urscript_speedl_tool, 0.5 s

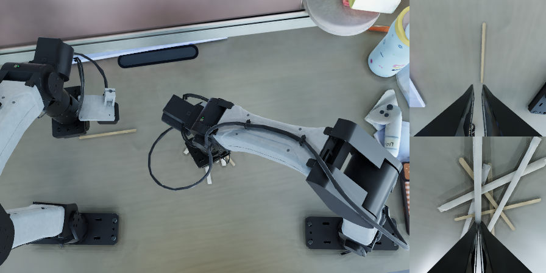R 1 835 177, -2 100 0, 87 1 48, 7. L -289 783 235, 2 100 1, 14 1 -99, 16. Camera 856, -2 97 25, 100 2 0

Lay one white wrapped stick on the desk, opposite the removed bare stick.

speedl(in_tool([0.006, -0.004, -0.022, 0.04, 0.07, 0.00]), a=5) # right
rq_move(249) # right
speedl(in_tool([0.000, 0.000, 0.000, 0.00, 0.00, 0.00]), a=5) # left
rq_move(215) # left
